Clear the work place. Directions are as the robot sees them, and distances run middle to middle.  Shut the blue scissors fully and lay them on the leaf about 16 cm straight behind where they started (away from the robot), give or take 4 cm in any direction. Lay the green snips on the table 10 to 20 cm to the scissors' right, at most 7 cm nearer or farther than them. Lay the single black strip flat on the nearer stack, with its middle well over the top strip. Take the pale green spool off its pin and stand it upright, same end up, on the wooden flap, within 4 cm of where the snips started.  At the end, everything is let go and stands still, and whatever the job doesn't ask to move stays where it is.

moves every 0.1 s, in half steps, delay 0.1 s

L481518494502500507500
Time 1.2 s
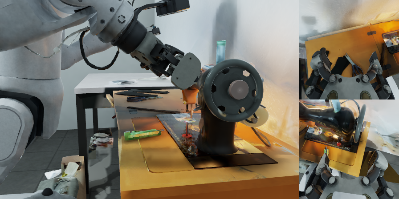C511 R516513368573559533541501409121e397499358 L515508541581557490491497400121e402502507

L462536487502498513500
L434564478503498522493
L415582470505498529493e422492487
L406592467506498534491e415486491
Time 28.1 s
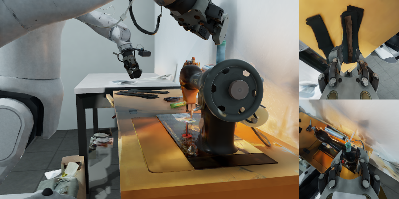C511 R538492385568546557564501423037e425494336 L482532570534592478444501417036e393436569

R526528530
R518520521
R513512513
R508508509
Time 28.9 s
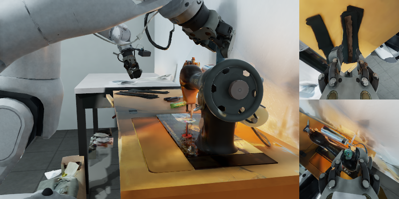C511 R543498391567546558565501424033e430496339 L482532570534592478444501417036e393436569

R499500502500500500494
R499500502500500500494
R499500502502500501494
R499500502502500501494
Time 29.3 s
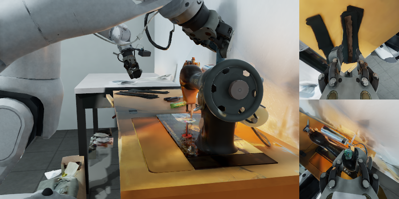C511 R543498391567546558565501424026e430495339 L482532570534592478444501417036e393436569

R499500502500500500494
R500500500500500500494
R500502500500500500494
R500502500500500500495
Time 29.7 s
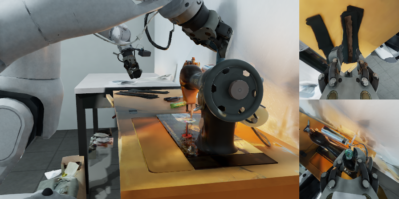C511 R543498391567546558565501424021e430496339 L482532570534592478444501417036e393436569

R500500500500500500507
R500494500
R500486500
R500472500
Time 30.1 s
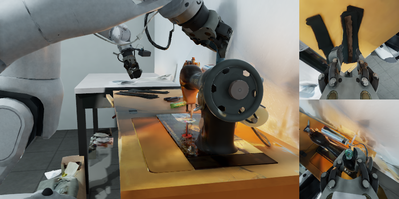C511 R543498391567546558565502424021e430495339 L482532570534592478444501417036e393436569

R501462498
R503452499
R503448499
R503448499
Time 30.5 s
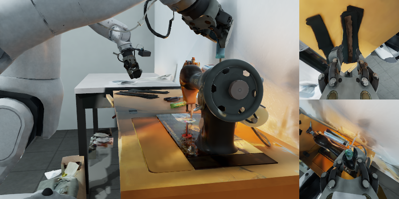C511 R543491391567546558565502424021e433494338 L482532570534592478444501417036e393436569

R503452499
R501470496
R501486496
R501496498
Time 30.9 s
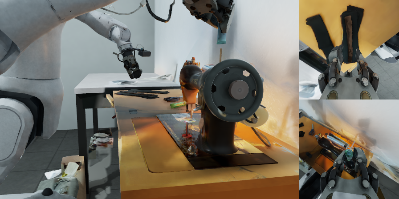C511 R543485391567546558565502424021e436493337 L482532570534592478444501417036e393436569

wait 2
R475510506500496500490
R448522517500492500490
R411542527500486500490
R388554533500484500490
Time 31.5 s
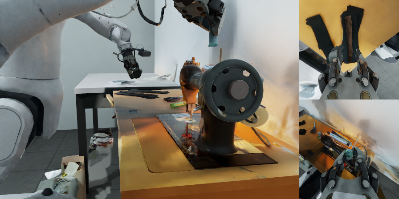C511 R539486393566546560567501426020e432494337 L482532570534592478444501417036e393436569

R381574535501484503490
R386582534501484503490
R400600530501488504490
R412612526501490504490
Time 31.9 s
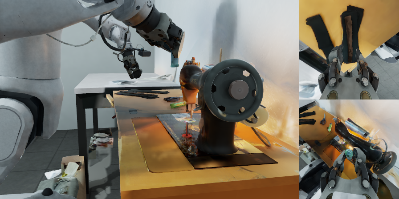C511 R515500400558545568577499436020e407494342 L482532570534592478444501417036e393436569

R429626523503494505490
R445636520503498505490
R463634517503500505490e469488511
R474628515504500506490e493488483
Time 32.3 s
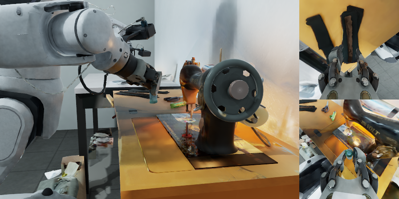C511 R503524404555545570579499439020e391493351 L482532570534592478444501417036e393436569

R479604508
R484578505
R492546504e511494478
R494532504e513492473
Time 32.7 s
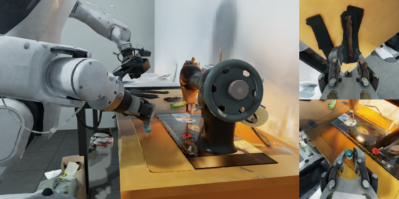C511 R500542406554545571579501439020e391492349 L482532570534592478444501417036e393436569

R492520504
R495516503
R498508499498500499530
R500504500498500499530e506496489
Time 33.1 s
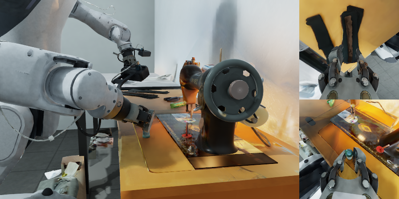C511 R499546406554545571579501439023e393491346 L482532570534592478444501417036e393436569

R499502502500500500523e506496489
R497500503499498502506
hold
hold
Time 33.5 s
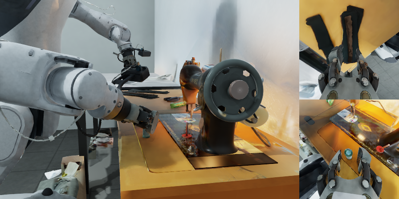C511 R499546406554546571579501439049e393491345 L482532570534592478444501417036e393436569

hold
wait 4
R487482481
R474464464
R466436449
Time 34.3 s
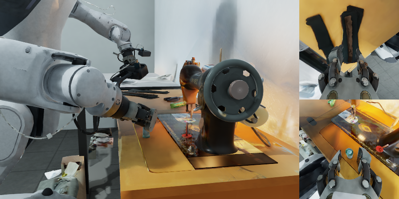C511 R498544404554546571580501439049e391489343 L482532570534592478444501417036e393436569

R463414448e457428452
R473418462e469432454
R481436475
R491466489
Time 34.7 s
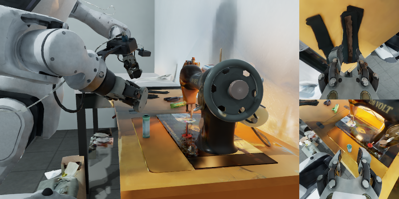C511 R492528397554546571579502439049e385478336 L482532570534592478444501417036e393436569

R498490493
hold
hold
hold
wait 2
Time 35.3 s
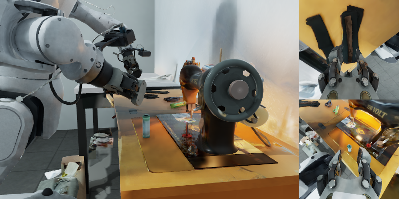C511 R491526396554546571579501439049e384476335 L482532570534592478444501417036e393436569

hold
hold
hold
hold
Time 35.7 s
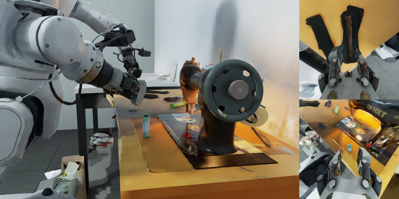C511 R491526395554546571579501439049e384476335 L482532570534592478444501417036e393436569

hold
hold
hold
hold
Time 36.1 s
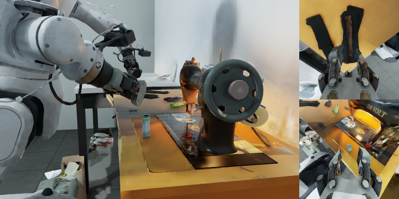C511 R491526395554546571579501439049e384476335 L482532570534592478444501417036e393436569

hold
hold
hold
hold
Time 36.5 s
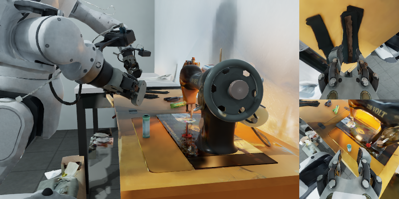C511 R491526395554546571579501439049e384476335 L482532570534592478444501417036e393436569

done
